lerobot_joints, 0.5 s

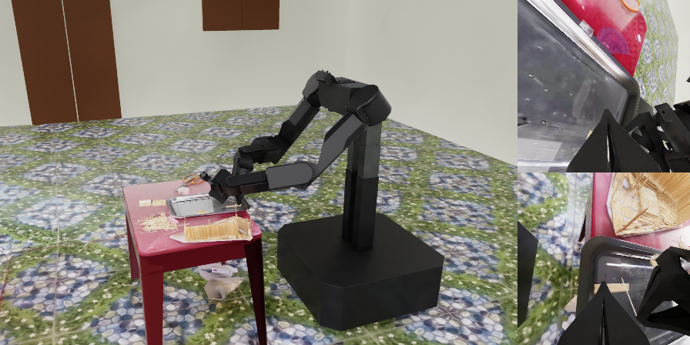R joints -32 16 39 -81 -4 53 36, 459 3 16, 31 59 -75, 92 0 38, 0. L joints 50 -1 -36 36 64 -41 -80, 515 -32 33, -21 -66 -72, -74 -38 56, 0. Camera 963 1701 792, -31 -89 -34, -94 33 0
{"right_j1.pos": -32.3, "right_j2.pos": 16.3, "right_j3.pos": 39.1, "right_j4.pos": -81.3, "right_j5.pos": -4.4, "right_j6.pos": 53.5, "right_j7.pos": 36.2, "right_grip.pos": 0, "left_j1.pos": 49.6, "left_j2.pos": -0.6, "left_j3.pos": -35.6, "left_j4.pos": 36.1, "left_j5.pos": 64.5, "left_j6.pos": -41.1, "left_j7.pos": -79.7, "left_grip.pos": 0}

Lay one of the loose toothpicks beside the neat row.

{"right_j1.pos": -32.2, "right_j2.pos": 16.2, "right_j3.pos": 39.1, "right_j4.pos": -81.0, "right_j5.pos": -5.0, "right_j6.pos": 53.9, "right_j7.pos": 37.1, "right_grip.pos": 0, "left_j1.pos": 49.0, "left_j2.pos": -1.3, "left_j3.pos": -38.5, "left_j4.pos": 37.2, "left_j5.pos": 66.5, "left_j6.pos": -39.9, "left_j7.pos": -78.8, "left_grip.pos": 0}
